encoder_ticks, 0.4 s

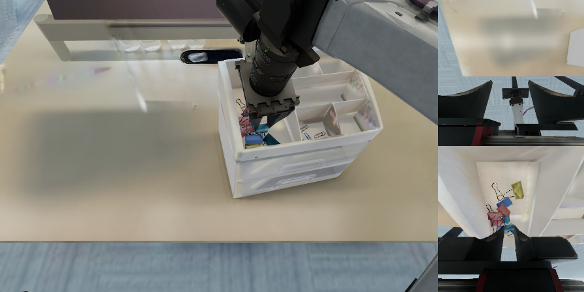R joints 37 112 115 -77 10 25, 327 -88 189, 31 1 -95, 16 -99 5, 23. L joints 11 85 111 -88 6 10, 269 352 312, 47 -1 -88, -1 -100 1, 87. Camera 53 -4 550, 52 -1 -85, -1 -100 0
2465,3327,3352,1170,2164,2337,23,2175,3015,3311,1042,2115,2162,87

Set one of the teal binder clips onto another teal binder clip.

2444,3400,3424,1141,2246,2327,0,2175,3015,3311,1042,2115,2162,87
